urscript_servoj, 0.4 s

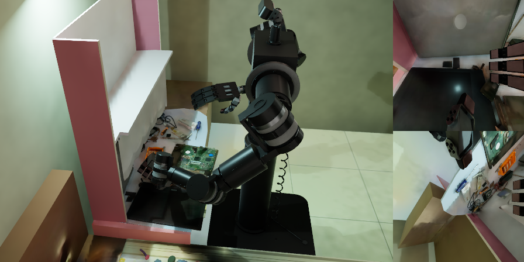R joints 68 -47 -121 -106 -136 31 130, 274 -423 177, 31 67 -67, 94 -34 9, 117, tips -36 85 166, 67 209 226, 63 236 201, 63 256 169. L joints 39 79 143 51 72 47 115, 541 163 51, -31 -26 -92, -84 52 14, 88, tips -28 -96 158, 3 -187 192, -3 -212 168, -3 -230 138. Camera 117 1550 1361, 12 -82 -56, -99 -14 0
servoj([1.1873, -0.8126, -2.1200, -1.8452, -2.3721, 0.5341, 2.2640]) # right
rq_move(0) # right
set_thumb([-0.036, 0.085, 0.166]) # right
set_index([0.067, 0.209, 0.226]) # right
set_middle([0.063, 0.236, 0.201]) # right
set_ring([0.063, 0.256, 0.169]) # right
servoj([0.6786, 1.3718, 2.4952, 0.8979, 1.2534, 0.8243, 2.0126]) # left
rq_move(70) # left
set_thumb([-0.028, -0.096, 0.158]) # left
set_index([0.003, -0.187, 0.192]) # left
set_middle([-0.003, -0.212, 0.168]) # left
set_ring([-0.003, -0.230, 0.138]) # left

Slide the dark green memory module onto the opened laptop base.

servoj([0.7283, 1.3604, 2.4955, 0.9906, 1.3466, 0.7222, 1.9022]) # left
rq_move(72) # left
set_thumb([-0.027, -0.097, 0.158]) # left
set_ring([-0.004, -0.230, 0.138]) # left
